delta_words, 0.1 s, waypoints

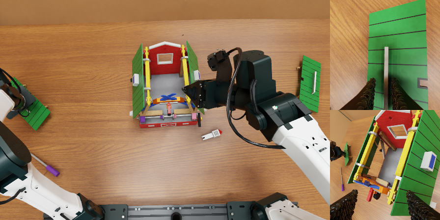R 79 544 265, -63 62 46, 77 51 37, 60. L -530 747 300, -43 86 26, 65 10 75, 20. Camera 789, 0 94 35, 100 0 0

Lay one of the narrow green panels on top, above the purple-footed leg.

R right 0 tipaway 0 L right 2 up 1 away 2 cw 1 close 1
